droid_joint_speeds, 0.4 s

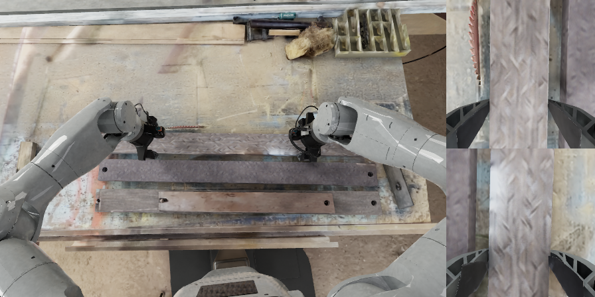R joints 3 -33 -41 -95 36 23 38, 379 -260 16, 3 17 -98, 99 -10 1, 69. L joints 18 -40 7 -83 -12 23 -60, 429 207 17, -1 -18 -98, -100 10 0, 70. Camera 169 -16 911, 24 1 -97, -9 -100 -3

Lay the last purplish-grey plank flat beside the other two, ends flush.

[0.01, 0.01, 0.00, -0.01, -0.01, 0.00, -0.01, 0.00, -0.01, -0.02, 0.00, 0.03, -0.01, 0.00, -0.02, 0.00]
